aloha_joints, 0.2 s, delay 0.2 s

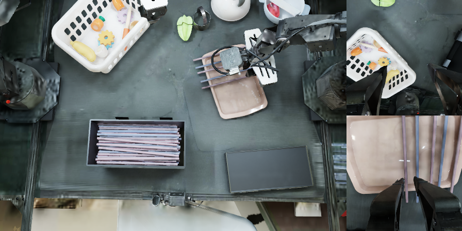R joints -13 -11 47 5 43 -31, 44 -197 62, -2 18 -98, 97 26 2, 12. L joints 16 16 -33 0 106 -1, 116 65 280, 1 0 -100, -96 -27 -1, 61. Camera -250 -8 838, 21 3 -98, 1 -100 -3
[0.274, 0.287, -0.573, -0.001, 1.853, -0.015, 0.99, -0.230, -0.194, 0.822, 0.096, 0.759, -0.533, 0.20]

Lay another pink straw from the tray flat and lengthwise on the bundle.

[0.274, 0.287, -0.573, -0.001, 1.853, -0.015, 0.99, -0.235, -0.161, 0.834, 0.098, 0.761, -0.536, 0.19]
